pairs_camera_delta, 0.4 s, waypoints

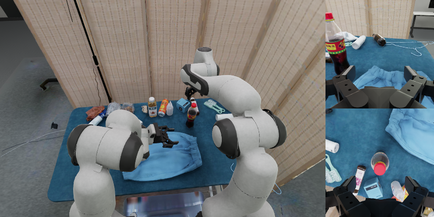R 205 -72 1089, 1 65 76, -91 32 -27, 85. L 78 170 1074, 93 2 38, 24 73 -63, 85. Camera 1098, -1 -65 -76

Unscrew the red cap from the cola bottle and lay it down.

R: position x=+2 y=+43 z=+55 rotation rx=+0.4 ry=-0.1 rz=+0.0 grip=-25 | L: rotation rx=-0.1 ry=+0.0 rz=+0.1
